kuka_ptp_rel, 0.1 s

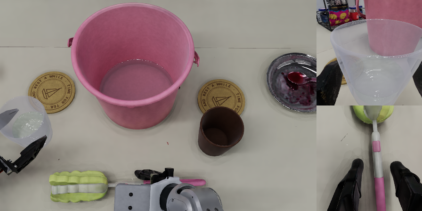R joints -33 -44 53 -42 -2 57 32, 227 -19 28, 33 55 -77, 92 -1 39, 32. L joints 0 39 8 0 -36 0 -46, 311 185 94, 77 -63 -9, -63 -77 1, 75. Camera 82 -59 693, 42 2 -91, 4 -100 0

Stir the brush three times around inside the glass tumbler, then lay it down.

R: PTP_REL {A1 0.06, A2 -0.15, A3 0.03, A4 0.05, A5 0.03, A6 -0.26, A7 0.01}
R: GRIP(39.8)
L: GRIP(34.6)
